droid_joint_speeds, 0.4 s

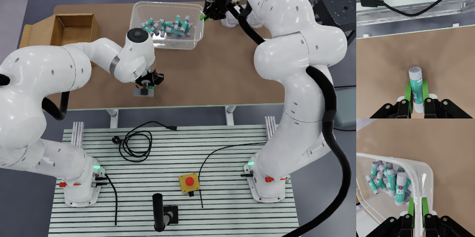R joints 24 26 -17 -98 56 121 -15, 664 -160 97, 6 64 -77, -7 -77 -64, 15. L joints -11 -3 -30 -141 -2 138 142, 351 95 24, 0 0 -100, 0 100 0, 18. Camera -163 -17 1006, 34 -1 -94, -3 -100 0

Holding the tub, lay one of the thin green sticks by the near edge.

[0.00, 0.00, 0.00, 0.00, 0.00, 0.00, 0.00, 1.00, 0.00, 0.02, 0.00, -0.01, 0.02, 0.03, -0.02, 1.00]
